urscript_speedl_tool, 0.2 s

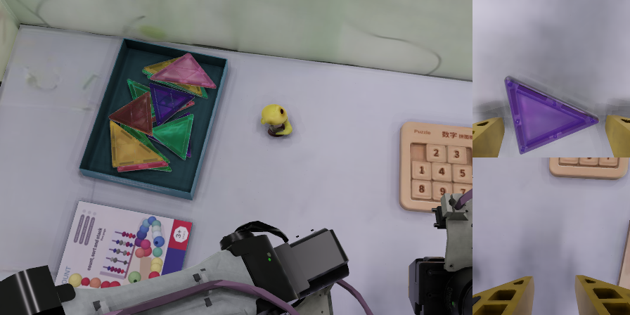R 233 679 109, 2 94 34, 100 -1 -2, 30. L 18 799 91, 0 100 1, 7 1 -100, 74. Camera 817, 0 94 35, 100 0 0

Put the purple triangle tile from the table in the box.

speedl(in_tool([0.000, 0.000, 0.000, 0.00, 0.00, 0.00]), a=5) # right
rq_move(173) # right
speedl(in_tool([0.002, -0.002, 0.002, 0.00, 0.00, 0.00]), a=5) # left
rq_move(54) # left
